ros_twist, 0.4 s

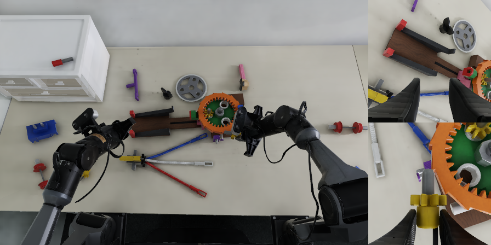R 291 -138 124, 11 43 -89, 96 -27 -1, 21. L 267 219 240, 59 -22 -78, 38 -77 51, 27. Camera -11 4 989, 37 5 -93, 2 -100 -4

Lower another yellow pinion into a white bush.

right_twist: {linear: {x: -0.010, y: 0.128, z: 0.067}, angular: {x: 0.38, y: 0.00, z: 0.13}}
right_gripper: {position: 0.000}
left_twist: {linear: {x: 0.001, y: -0.090, z: -0.002}, angular: {x: -0.40, y: 0.19, z: 0.16}}
left_gripper: {position: 0.028}
